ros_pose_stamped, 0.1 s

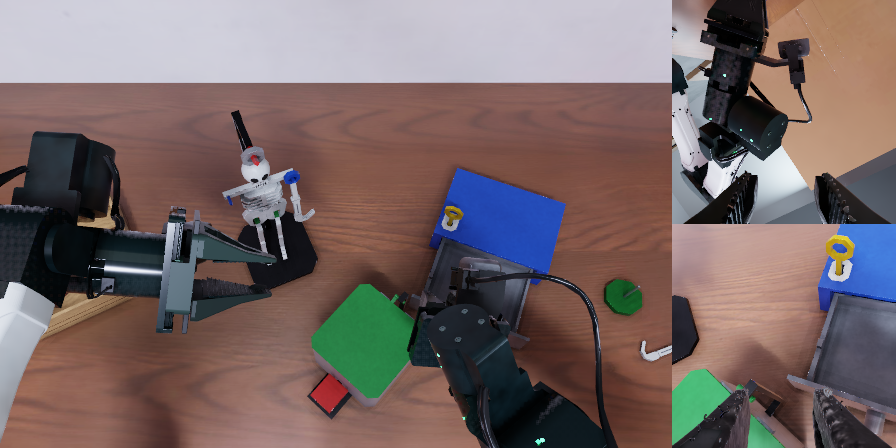R 283 -125 162, 79 11 -61, -3 -98 -21, 32. L 251 70 340, 2 -95 -31, 82 -16 55, 23. Camera 74 -4 803, 44 1 -90, 0 -100 -1
right_pose: {position: {x: 0.2825, y: -0.1252, z: 0.1619}, orientation: {x: -0.895, y: 0.058, z: -0.433, w: 0.090}}
right_gripper: {position: 0.0319}
left_pose: {position: {x: 0.2513, y: 0.0702, z: 0.3403}, orientation: {x: 0.715, y: 0.379, z: -0.263, w: 0.525}}
left_gripper: {position: 0.0228}

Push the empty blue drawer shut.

right_pose: {position: {x: 0.2520, y: -0.1704, z: 0.0992}, orientation: {x: -0.904, y: 0.178, z: -0.379, w: 0.083}}
right_gripper: {position: 0.0324}
left_pose: {position: {x: 0.2512, y: 0.0701, z: 0.3401}, orientation: {x: 0.715, y: 0.379, z: -0.264, w: 0.525}}
left_gripper: {position: 0.0225}
